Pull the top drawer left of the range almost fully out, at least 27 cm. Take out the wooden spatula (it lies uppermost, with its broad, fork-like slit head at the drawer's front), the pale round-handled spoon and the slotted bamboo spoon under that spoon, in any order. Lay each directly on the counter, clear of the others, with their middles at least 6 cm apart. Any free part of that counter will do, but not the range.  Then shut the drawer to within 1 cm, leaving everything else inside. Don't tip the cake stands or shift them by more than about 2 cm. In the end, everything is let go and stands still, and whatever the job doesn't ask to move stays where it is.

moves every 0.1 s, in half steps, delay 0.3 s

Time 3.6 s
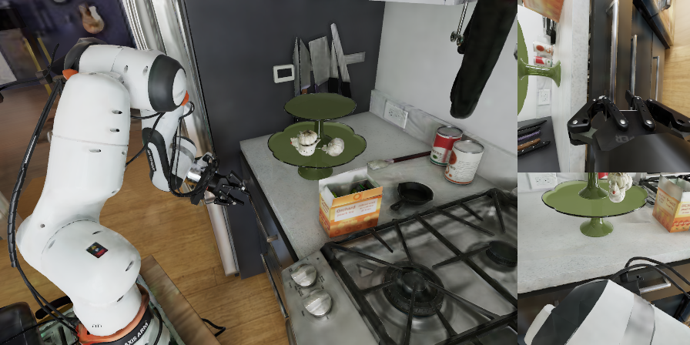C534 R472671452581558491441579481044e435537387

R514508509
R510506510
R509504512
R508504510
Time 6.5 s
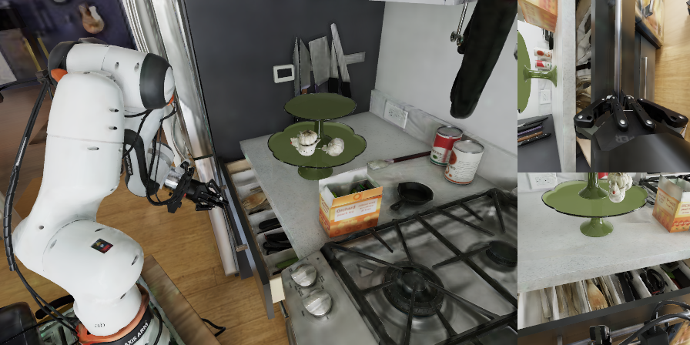C534 R452672446581558492442579483015e428536389

R386498465
R390498467
R400498469
R413498472
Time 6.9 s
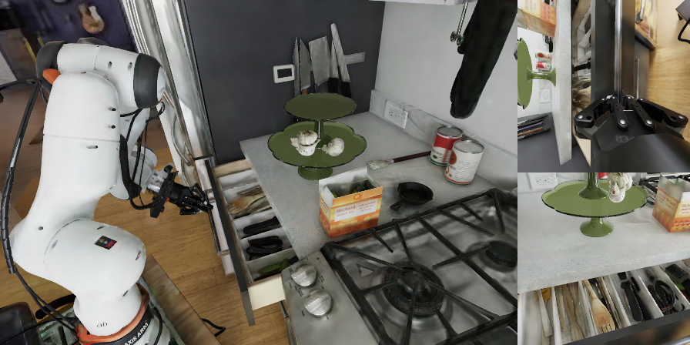C534 R438672443581558492442579483015e422535389

R437498481
R447498482
R455498486
R459498486
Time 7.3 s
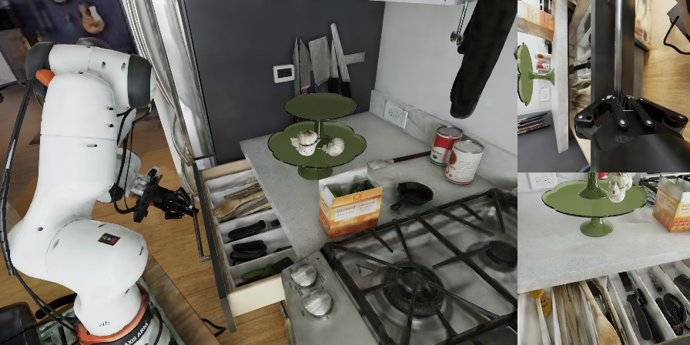C534 R426672439581558492441579483015e418535390

R459498486
R457498486
R455498486
R455498486
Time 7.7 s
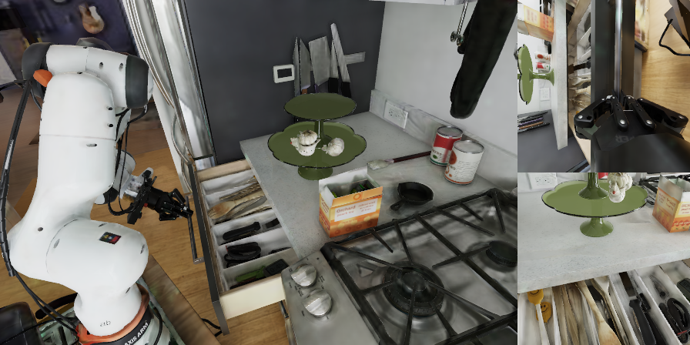C534 R422672438581559493441579483015e416536390

R455498486
R461498488
R467498489
R474498491
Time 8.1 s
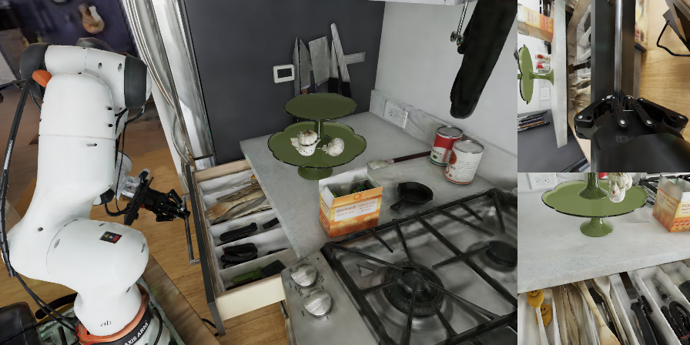C534 R420672437581559493441579483015e415536390

R478498491
R480498493
R484498495
R492498496
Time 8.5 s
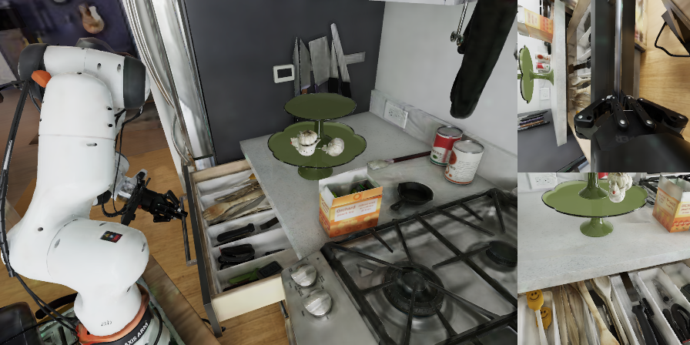C534 R417672436581559493441579483015e414536391

hold
R506498500
R506498502
R506498502
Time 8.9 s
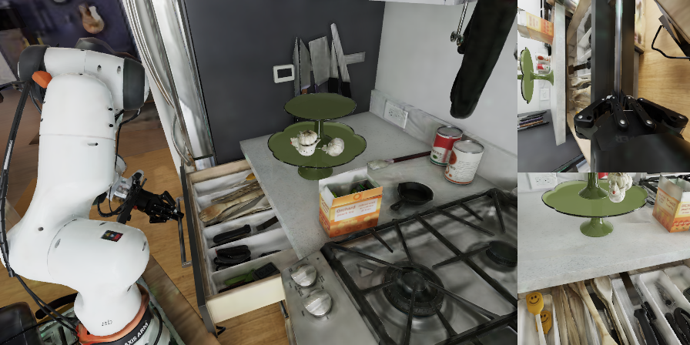C534 R414672435581558492441579483015e413537391

R484484501500500500540
R462472502500500500540
R452450502506502504540
R456432500510506508540
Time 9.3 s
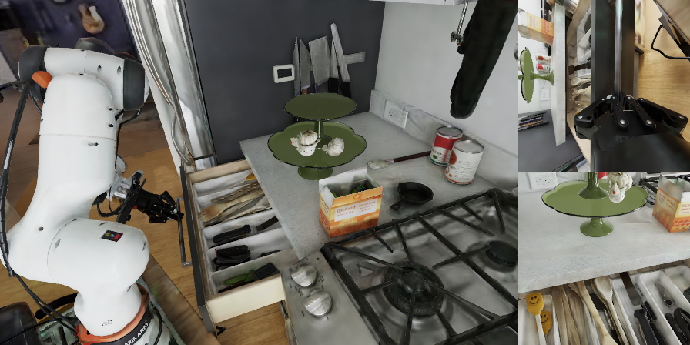C534 R414672435581558491441579483016e413537391

R488414499521512513539
R520398499529518519530
R542394498537522524520
R558394491541524526511
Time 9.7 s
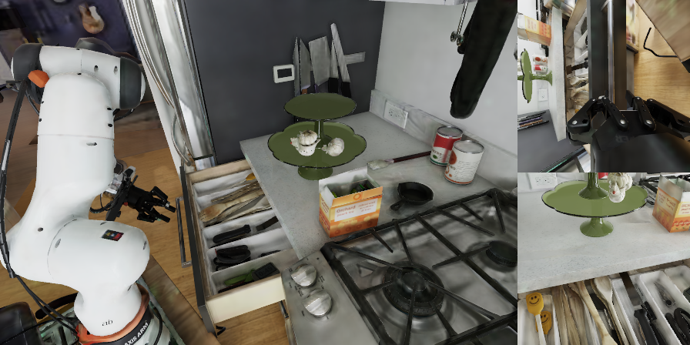C534 R406667436578562491437577486050e412534389

R567404485541524524500
R571414481541522524500
R575436481535526522500
R579452482529530521500
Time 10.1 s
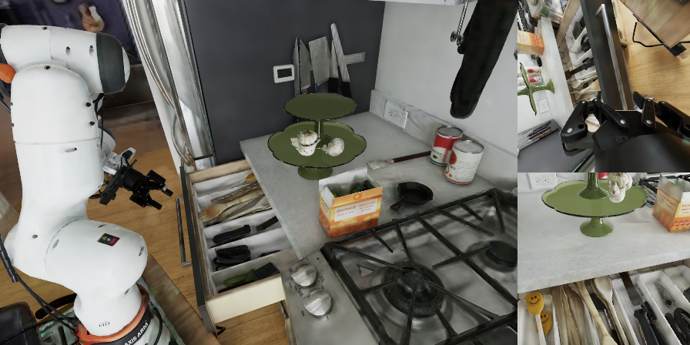C534 R406655440567573492427568507075e412523375

R586476488523534521500
R588494496519536523500
R590510500517538525500
R590518504515540525500
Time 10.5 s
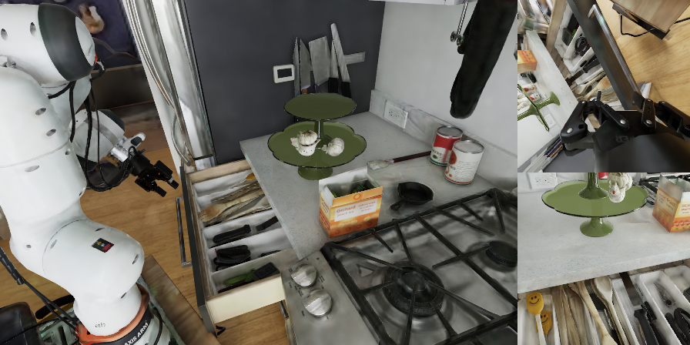C534 R413646440556583495422555531075e410515358

R588522504515540525500
R584524506515540525500
R580528508515540527500
R579530510515540527500
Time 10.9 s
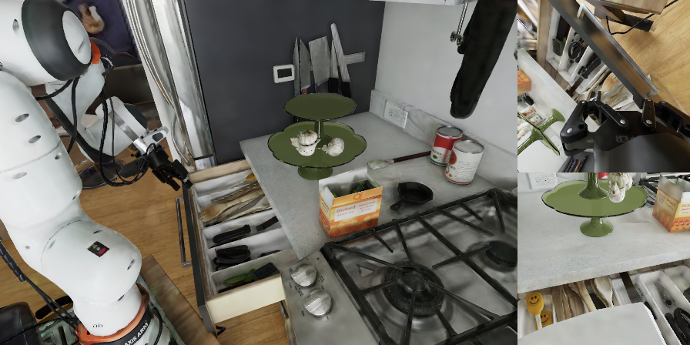C534 R425646442544590492425541552075e412514355

R577532512515540527500
R573532515515540527500
R571536517515536525500
R571540517515532523500
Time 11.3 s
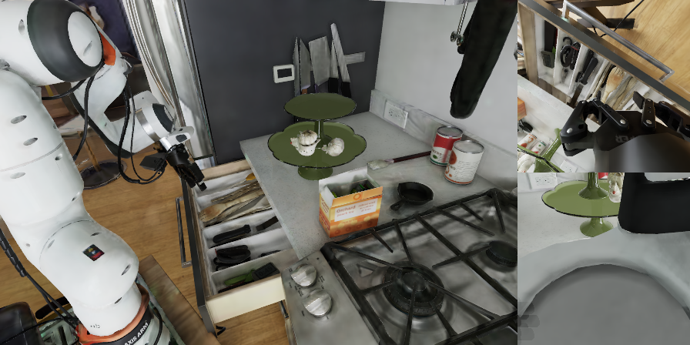C534 R435650444529595491435527571075e416514356

R571552517515526517500
R571562515517520513500
R565568513517518511500
R554568509514516509500
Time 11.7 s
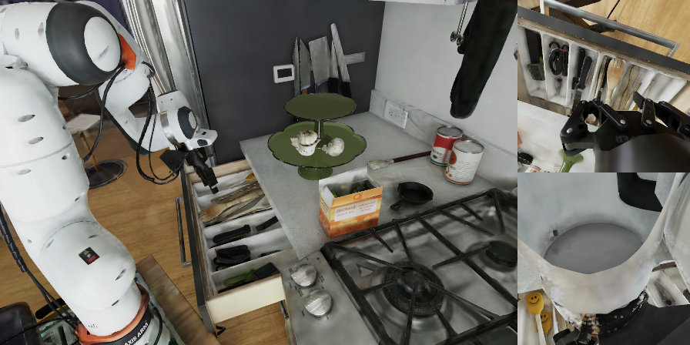C534 R445654447516599494448513585075e423516360

R546560506512514507500
R532540503508510504500
R526532501506506500500
R522526499504504498500
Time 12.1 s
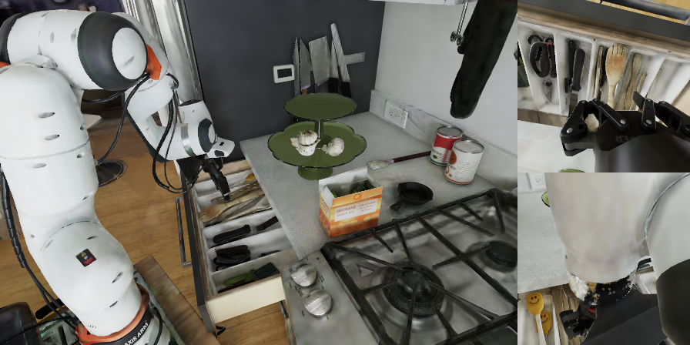C534 R453663450509600500456504590075e430520365

R522524497
R522524495
R520522495
R520522495
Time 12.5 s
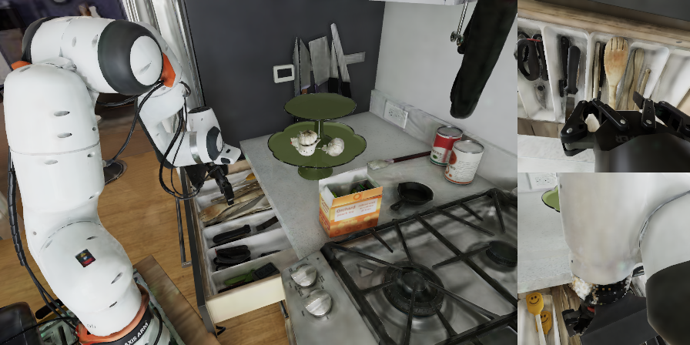C534 R455669451506600502459501591075e434522368

R518520495
R518520495
R516514495
R514508495
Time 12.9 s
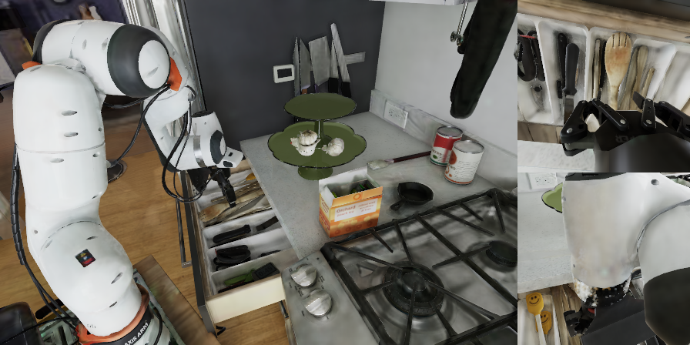C534 R456672451506600502459501591075e436524370

R512502495
R512500495504500496500
R510500494
R506500492
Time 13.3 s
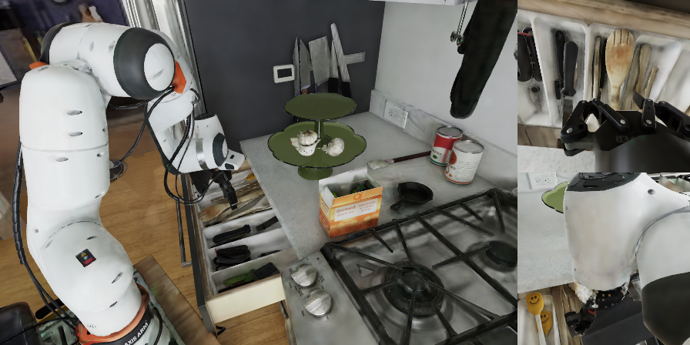C534 R457674451506600502459501591075e437525371

R500500490
R496500492
R496498494
R498496496
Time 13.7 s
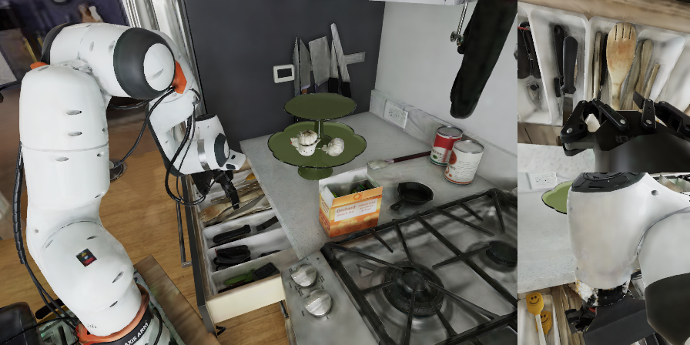C534 R458674451508600503459500591075e438525371

R500496498
R502494498
R502494498
R502494498
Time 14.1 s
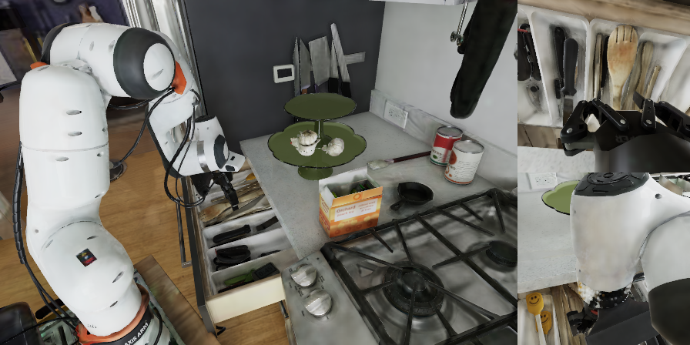C534 R458675451507600503459500591075e437525371

R502496498
hold
hold
hold
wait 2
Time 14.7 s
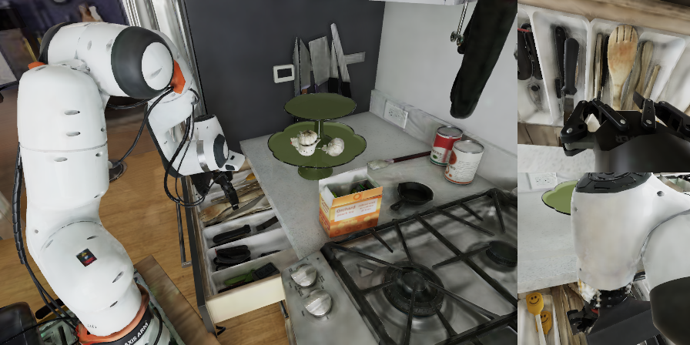C534 R458674450508600504459500591075e437525371

R498500500500498500460
R496500502500496500460
R496500502500496500460
R496500502500496500460
R496500502500498500460
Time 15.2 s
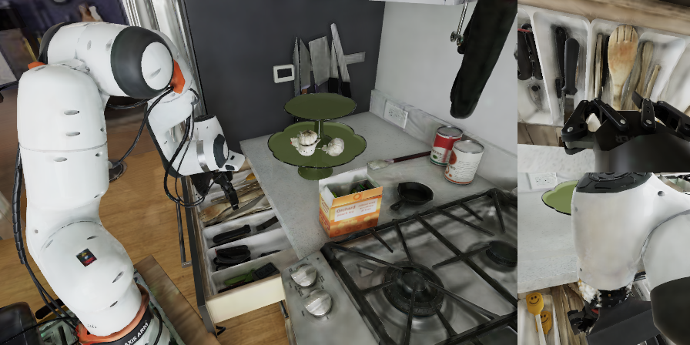C534 R458674450508600503459500591066e437525371

R498500502500498500460
R504472504496498506469
R510444506493498514480
R512416505487498529480
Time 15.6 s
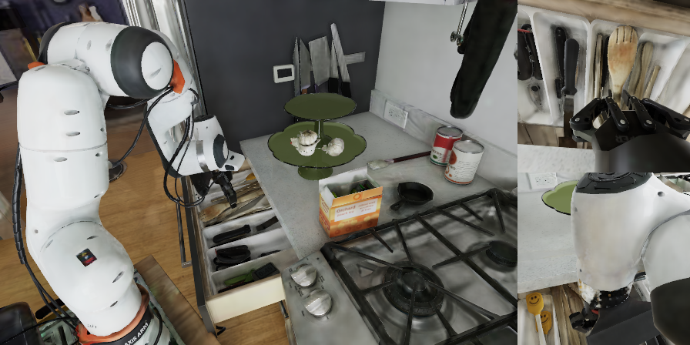C534 R458674450508600504459500591026e437525370

R512398505482498539480
R482410499485502533490
R450432494489506527490
R417460486493510518490
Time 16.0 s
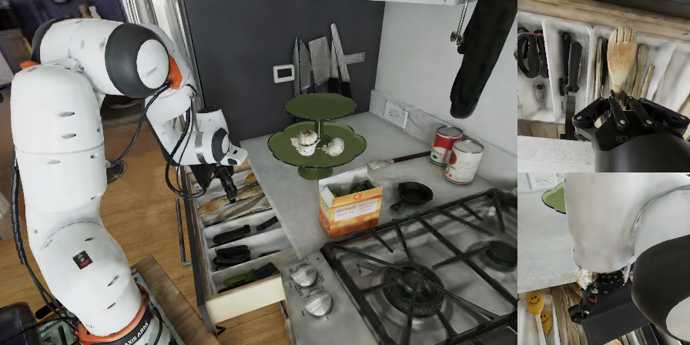C534 R458668450501600500459501591020e436523368

R399474479495512514490
R397480471494516510490
R398480467494518506490
R411468478496526502490
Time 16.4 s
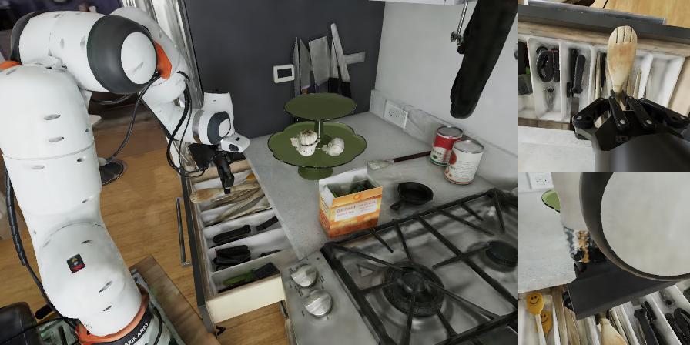C534 R453658450489599495462500593020e433520363

R424458492496534500490
R453444512498544496490
R475436527500552492490
R490432539500556490490
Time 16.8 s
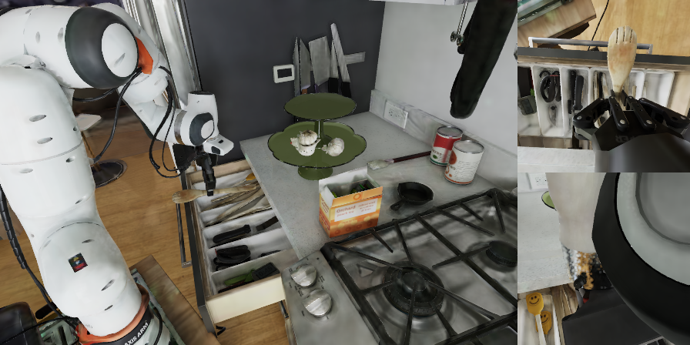C534 R439656447487599494470501595020e427517360

R496432546500558490490
R504436552500558490490
R510442554500558490490
R521450557498558490490
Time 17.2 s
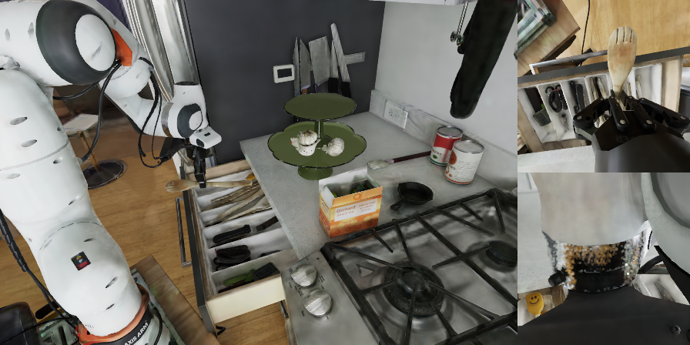C534 R436648451491600499493501600020e421515356

R529458559496558492490
R543470564494558496490
R551482572494558500490
R564498577494560502490
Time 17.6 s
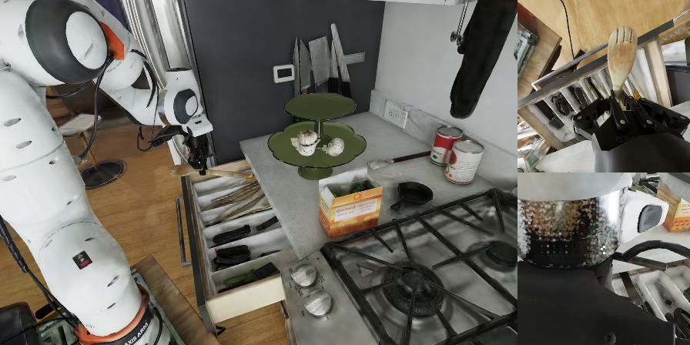C534 R438639458499600502522498598020e419514356

R570508581492560504490
R572514583492558504490
R572516583492558504490
R572516583492558502490
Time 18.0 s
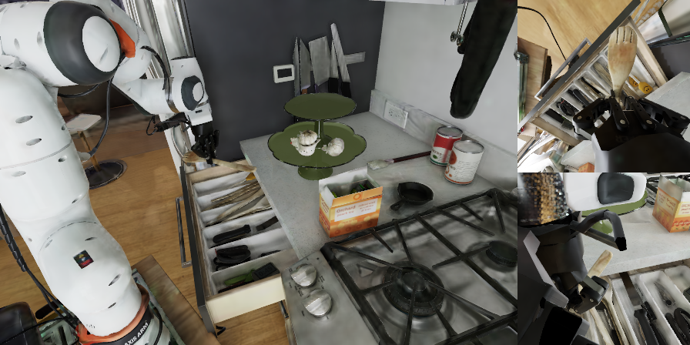C534 R446634465503600502548497588020e423516359

R572516579492560502490
R574514577494558502490
R575514573494554502490
R581514568494544502490
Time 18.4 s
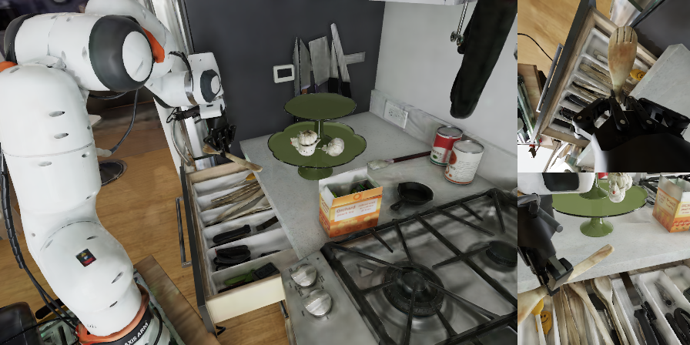C534 R458635474504600499571498570020e431521367

R583514564494536504490
R587514560496532504490
R589514558496530504490
R591516554496528504490
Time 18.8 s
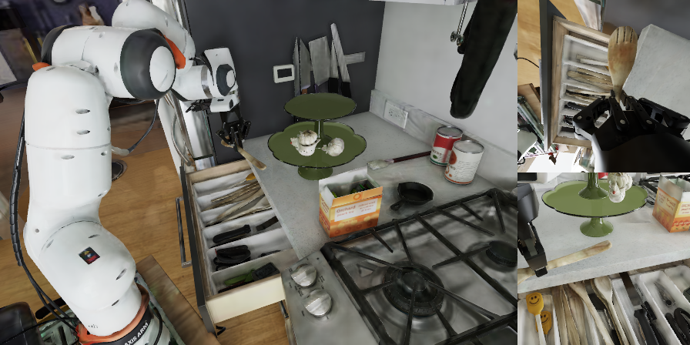C534 R469635482505600497586497551020e437528375

R590516552496528504490
R562516541496520506490
R554528538496518506490
R546534534496516506490
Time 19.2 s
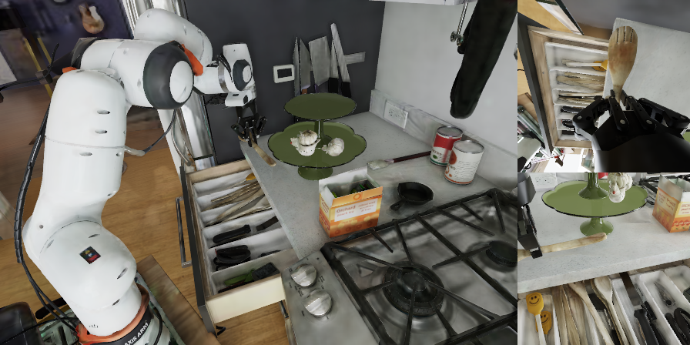C534 R483634488504600497592497539020e442534381

R546538532496516506490
R533534528498514506490
R523536525498510506490
R515538519498508506490
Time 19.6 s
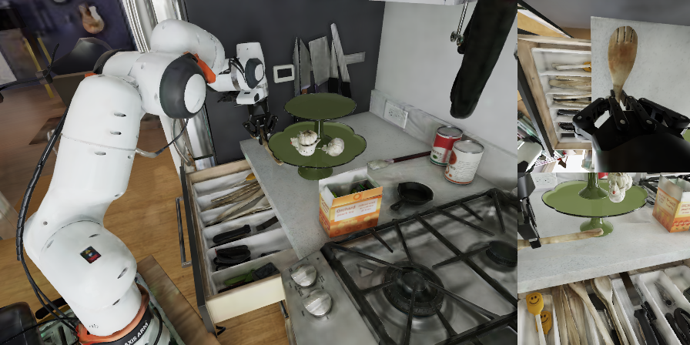C534 R492636491504600496595497532020e446541386

R511538516496506506490
R509536514496504506490
R509534514498504504490
R509532512498504504490
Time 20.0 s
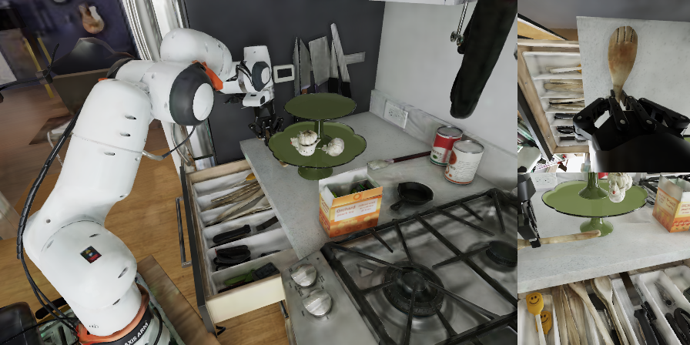C534 R496639493504600496596498529020e448546388

R511532512498504504490
R511532512
R509528512
R507524512
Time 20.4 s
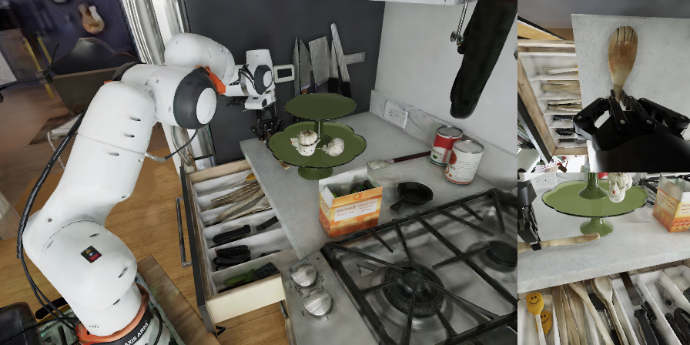C534 R497642494503600495596498528020e449548390

R504520510
R502516510
R502516510
R502516508
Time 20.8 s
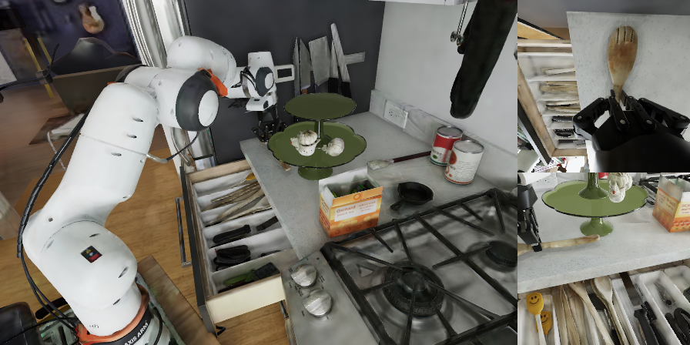C534 R498644494503600495596498528020e449549390

R500516506
R498512504
R498506502
R496500502
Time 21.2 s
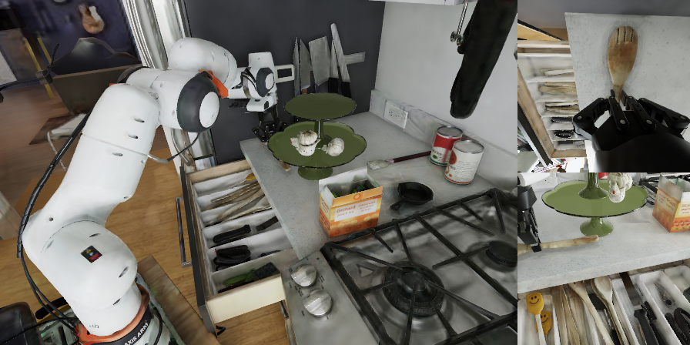C534 R499645495503600495596498528020e449550391

R496498500
R496498498
hold
hold
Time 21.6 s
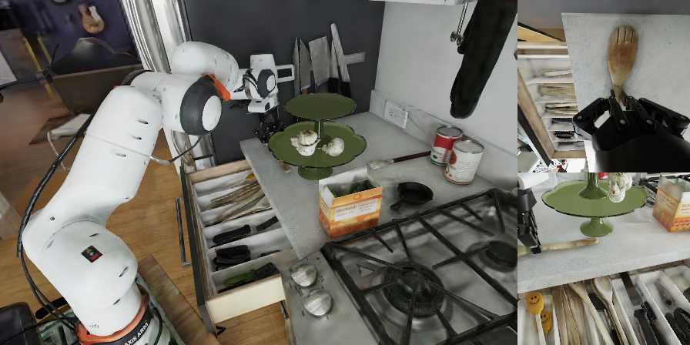C534 R499646496502600495596500527020e450552392

hold
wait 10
R500494498500500500514
R500490498500500500511
R496464496500500500511
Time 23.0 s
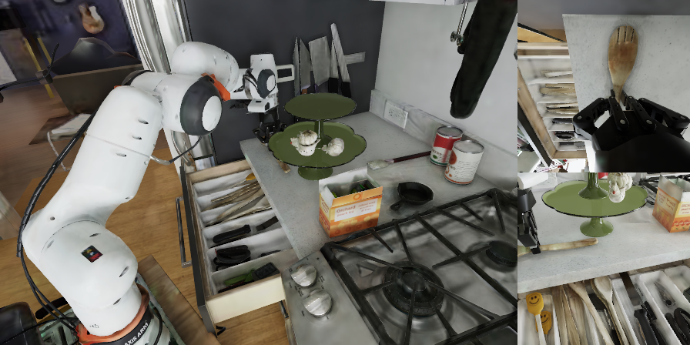C534 R499646496501600495596500527020e450553392

R492438494
R473432485498488500500
R455438480498476500500
R433464471496462500500
